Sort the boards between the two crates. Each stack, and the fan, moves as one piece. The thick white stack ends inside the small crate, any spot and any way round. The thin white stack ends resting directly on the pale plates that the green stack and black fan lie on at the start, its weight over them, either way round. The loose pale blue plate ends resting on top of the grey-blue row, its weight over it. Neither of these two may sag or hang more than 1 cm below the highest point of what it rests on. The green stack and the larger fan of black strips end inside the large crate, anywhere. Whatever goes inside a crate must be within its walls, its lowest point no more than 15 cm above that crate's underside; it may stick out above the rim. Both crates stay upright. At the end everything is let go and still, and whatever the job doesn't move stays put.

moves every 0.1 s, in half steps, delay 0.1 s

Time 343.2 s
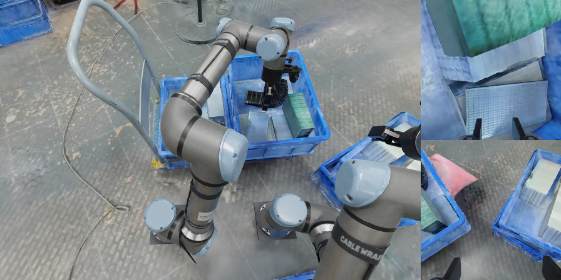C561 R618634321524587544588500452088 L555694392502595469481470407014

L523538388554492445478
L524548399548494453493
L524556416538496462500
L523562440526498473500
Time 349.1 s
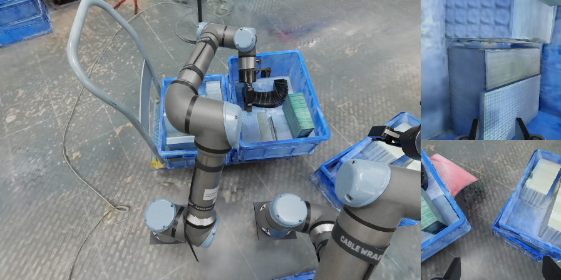C561 R618634321524587544588500452088 L540708400505567426505426433043

L502526471
L501516478
L502506483
L501492489
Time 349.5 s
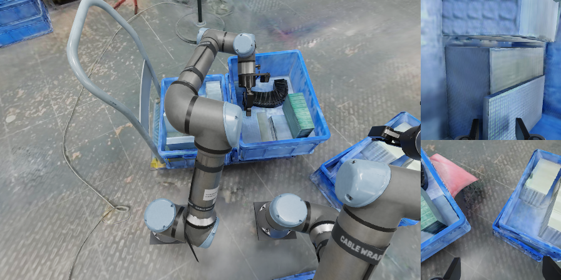C561 R618634321524587544588500452088 L540711398505566425505425434043

L501480494498498499500
L502466483494498499500
L502454474489498499500
L504442459485500499500
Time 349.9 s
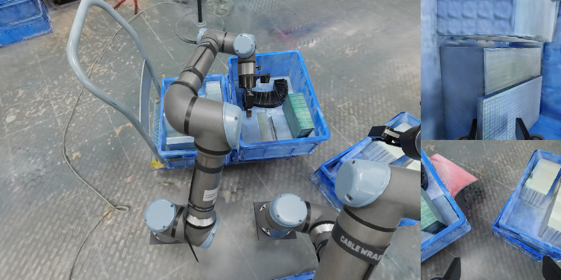C561 R618634321524587544588500452088 L540708396505565424505424435044

L504432446480500499500
L503424438474500498485
L506420438471500498485
L503430456474500498476
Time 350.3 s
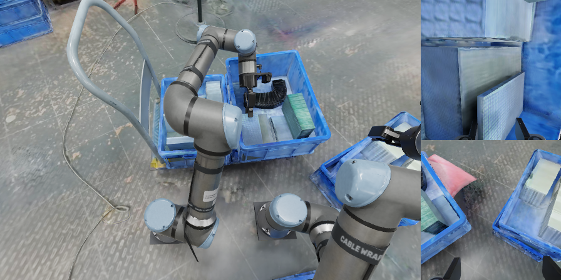C561 R618634321524587544588500452088 L540701390506558419504419442043

L502438470476500499476
L502456483483500498462
L502474492489500499471
L502486496494500499475
